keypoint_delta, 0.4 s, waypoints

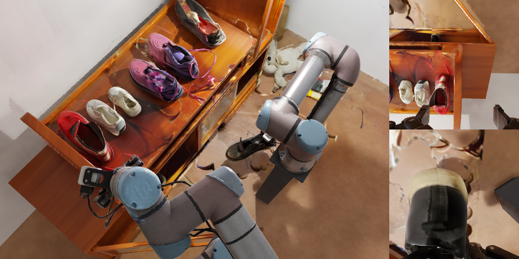R 377 1737 695, -35 89 -28, 34 -16 -93, 13. L -216 870 248, -38 87 31, -61 1 -79, 88. Camera 1871, 0 91 41, 100 0 0

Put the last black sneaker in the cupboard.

R477451460524501468520503494 L500500500497500496503500504
